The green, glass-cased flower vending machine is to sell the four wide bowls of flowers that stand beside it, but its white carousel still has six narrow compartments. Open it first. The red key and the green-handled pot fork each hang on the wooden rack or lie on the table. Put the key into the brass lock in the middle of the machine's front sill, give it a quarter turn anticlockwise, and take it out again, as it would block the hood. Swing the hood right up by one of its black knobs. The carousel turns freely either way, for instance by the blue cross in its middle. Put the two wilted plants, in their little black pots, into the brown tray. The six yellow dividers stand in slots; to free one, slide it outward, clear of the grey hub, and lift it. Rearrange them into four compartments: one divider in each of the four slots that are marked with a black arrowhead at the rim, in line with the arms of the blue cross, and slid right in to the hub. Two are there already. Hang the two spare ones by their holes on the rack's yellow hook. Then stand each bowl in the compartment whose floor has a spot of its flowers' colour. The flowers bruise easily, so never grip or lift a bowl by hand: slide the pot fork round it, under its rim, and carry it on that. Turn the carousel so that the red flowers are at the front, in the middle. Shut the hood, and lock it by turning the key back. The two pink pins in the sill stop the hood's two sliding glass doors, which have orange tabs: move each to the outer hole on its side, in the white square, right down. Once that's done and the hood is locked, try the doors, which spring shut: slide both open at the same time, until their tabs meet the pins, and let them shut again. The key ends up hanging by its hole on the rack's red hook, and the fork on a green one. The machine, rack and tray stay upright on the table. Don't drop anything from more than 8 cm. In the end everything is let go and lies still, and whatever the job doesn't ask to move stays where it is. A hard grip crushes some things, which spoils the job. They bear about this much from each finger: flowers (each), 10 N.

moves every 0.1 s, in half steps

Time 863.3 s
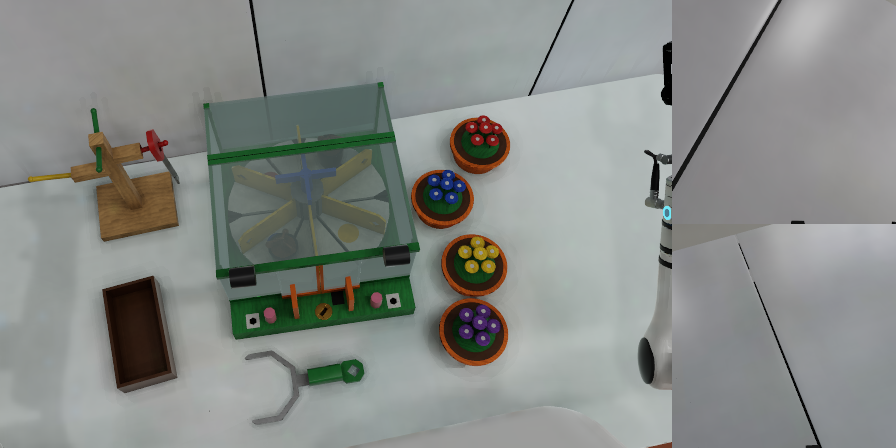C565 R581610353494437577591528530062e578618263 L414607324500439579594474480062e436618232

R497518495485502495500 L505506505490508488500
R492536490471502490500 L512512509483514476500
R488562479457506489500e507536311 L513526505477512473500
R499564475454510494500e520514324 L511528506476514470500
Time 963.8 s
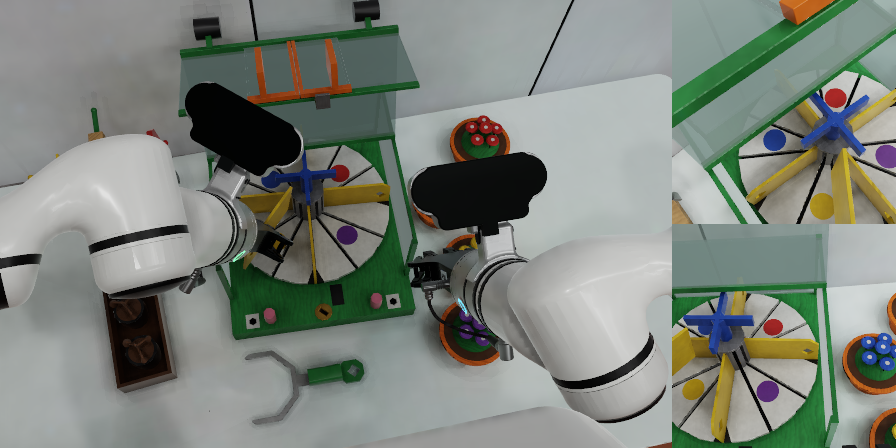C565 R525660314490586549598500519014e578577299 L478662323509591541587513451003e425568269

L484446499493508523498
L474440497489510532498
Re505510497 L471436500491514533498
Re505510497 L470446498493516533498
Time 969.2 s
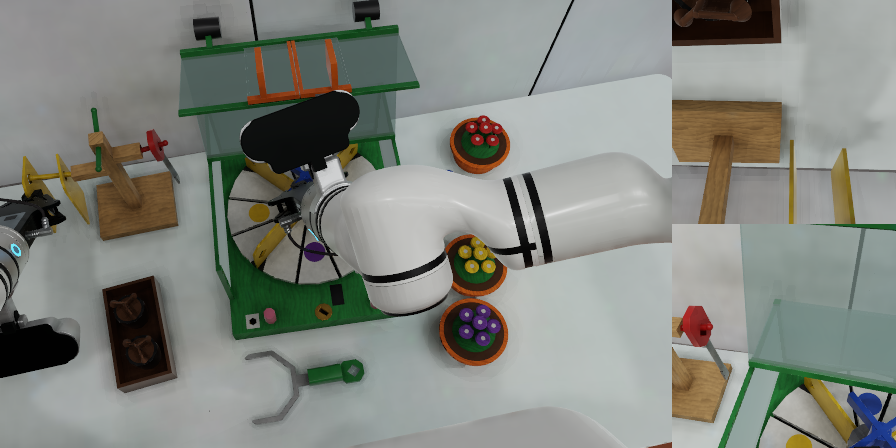C565 R487664336475579555591500542000e558581297 L408673338482565574403499477003e403584242

R508478502 L510502502502500500498e504516493
R505482503 L508502502e502516490
R505488503 L505504497
R505494505 L506504501504500501498
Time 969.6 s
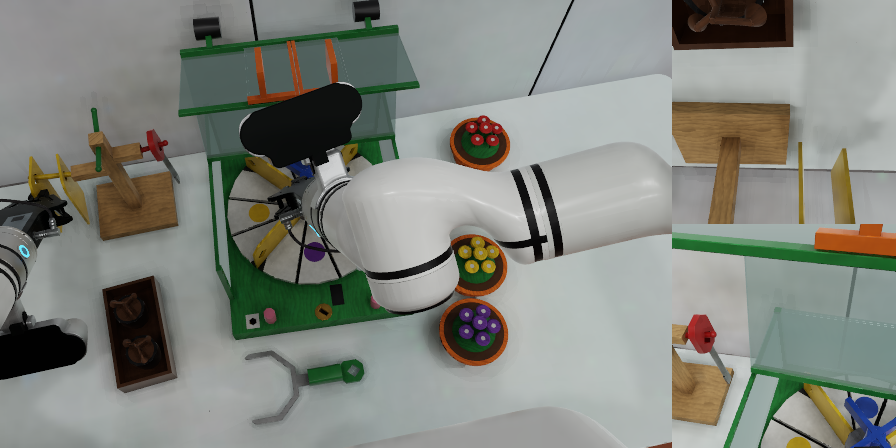C565 R488661336475579556591500542000e559580298 L410673339482563575403499477003e404586241

R505498505 L507504504510500502498
R505498505 L510508500510500502498
R505498505 L510510500508500502498
R505498505 L506506501504500501514
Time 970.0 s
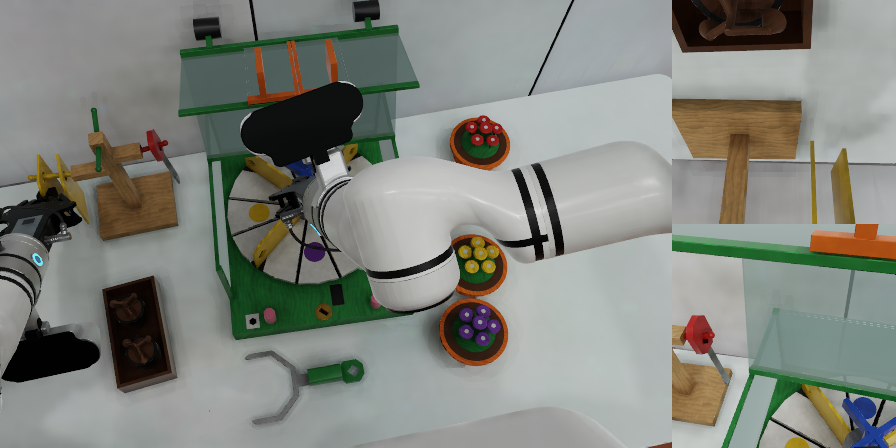C565 R488661336475579556591500542000e559579298 L412674340482558579403500478003e406592238

R504500503 L502504498502500500510
L498500500500498500507
hold
hold
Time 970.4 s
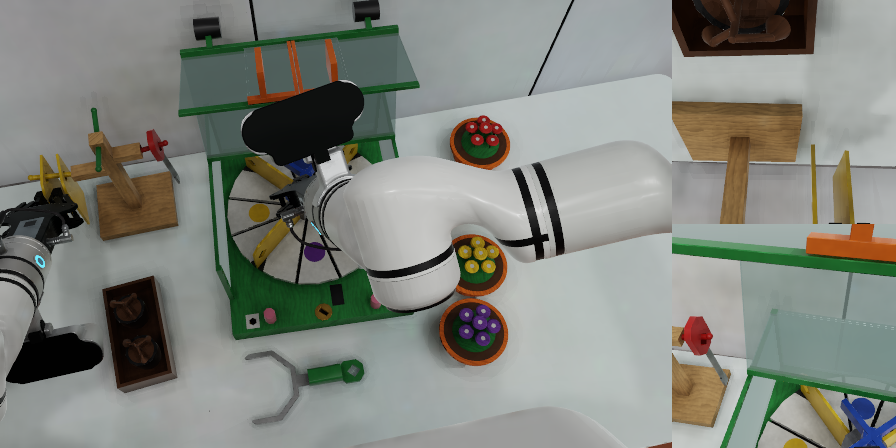C565 R488661336475579556591500541000e559579298 L412675339481558579403500477012e406593238

hold
hold
hold
hold
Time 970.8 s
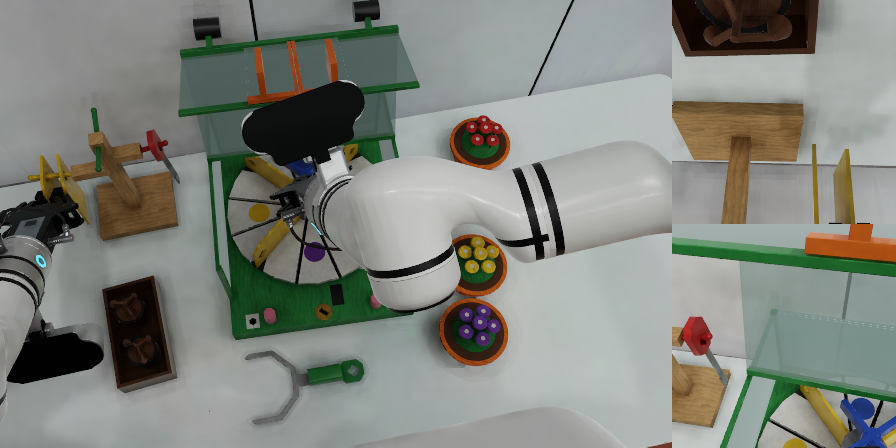C565 R488661337475579556591500541000e559579298 L412675339481558579403500477012e406592238

hold
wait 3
R506508483497488495500 L503488484
R511518466494474489500 L507476469
R515524458491468486514 L502478462
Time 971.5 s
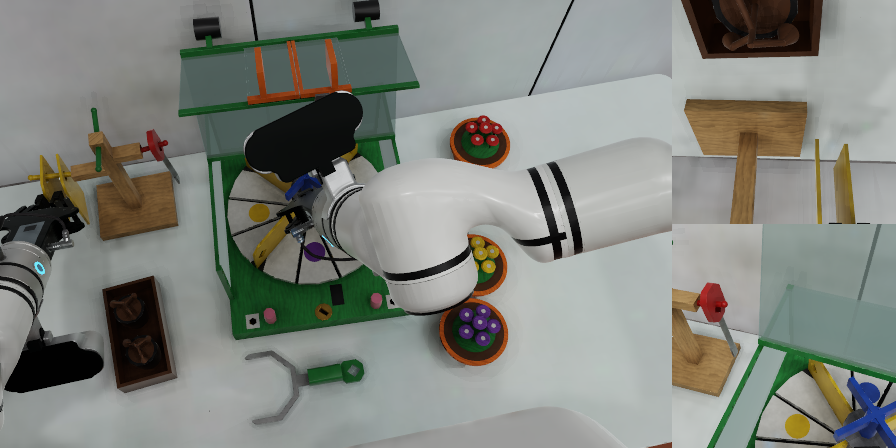C565 R490663332473582551585495553001e562578299 L413671336482558579403500477012e404591236

R515522458491468486506 L496480460
R515520458492468488507 L487490456
R515520458492468490500 L475496452
R517522459492468490508 L468504448
